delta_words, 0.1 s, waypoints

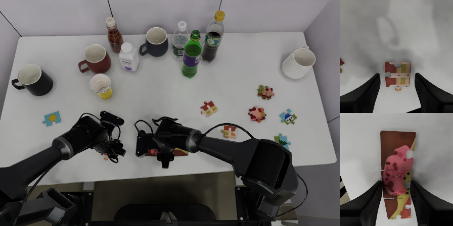R -2 835 178, -3 100 1, 2 -1 100, 44. L -193 824 178, 0 100 1, 91 1 -41, 56. Camera 848, 2 94 35, 100 -2 0

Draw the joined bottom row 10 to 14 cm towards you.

R right 4 down 8 near 23 tipnear 1 tipright 1 close 7 L down 1 tipaway 0 open 1
